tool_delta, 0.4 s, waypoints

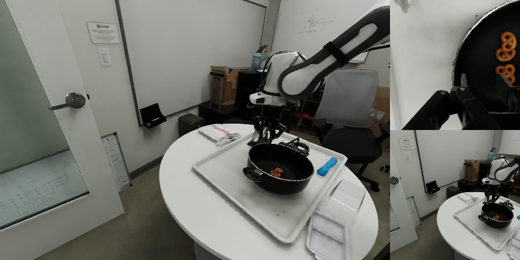R 305 370 609, 0 100 2, 62 2 -78, 42. Camera 532, 0 47 88, 100 1 0

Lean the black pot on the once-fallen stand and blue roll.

R483458519498498505501
